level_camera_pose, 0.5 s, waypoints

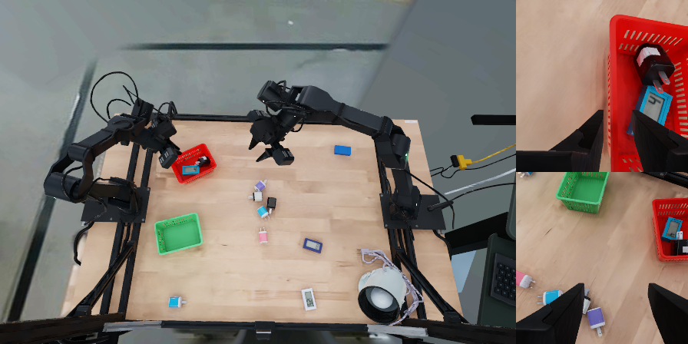R 18 811 405, -57 75 -34, -48 3 88, 42. L -255 973 490, 58 81 7, 47 -26 -85, 19. Camera 1046, 3 92 39, 100 -3 0
R505703351443575466452503588042 L436743372558581507547474415019

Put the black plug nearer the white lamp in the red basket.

R505703351443575467453503588043 L435739373558581508547474415020
